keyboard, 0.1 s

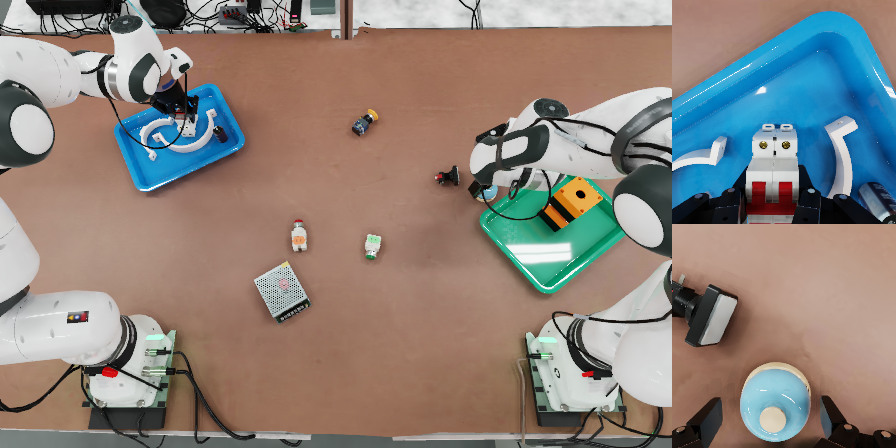R 386 1039 486, -2 100 1, 87 2 49, 84. L -469 1014 712, 1 100 0, 100 -1 -2, 38. Camera 1064, -2 94 35, 100 3 0

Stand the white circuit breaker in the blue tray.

L> x38
